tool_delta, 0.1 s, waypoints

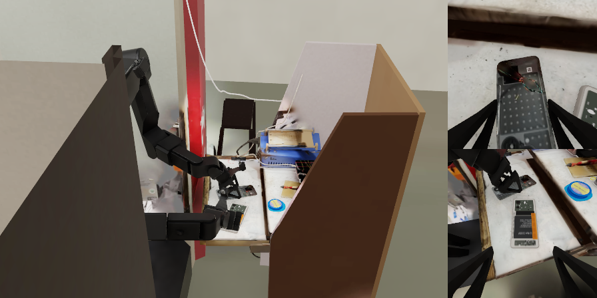R 6 1196 1307, 23 64 73, 95 1 -31, 90. L 56 1271 1552, 60 80 7, 11 0 -99, 73. Camera 1285, 0 56 83, 100 0 0

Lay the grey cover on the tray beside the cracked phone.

R500500500500500500501 L506501499500502500518
